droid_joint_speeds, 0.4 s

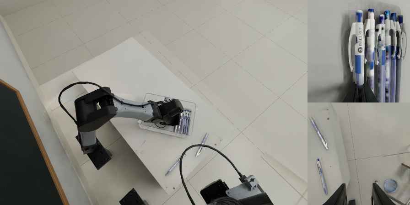R joints -23 73 88 -77 -5 -11, 259 -286 277, 45 -11 -89, -20 -98 2, 28. L joints -24 110 61 -9 2 -62, 407 7 21, 48 -24 -84, 49 -72 49, 7. Camera 134 -118 809, 29 33 -90, 75 -67 0

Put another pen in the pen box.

[0.00, 0.00, 0.00, 0.00, 0.00, 0.00, 0.71, -0.01, 0.00, 0.00, 0.00, -0.01, 0.00, 0.98]
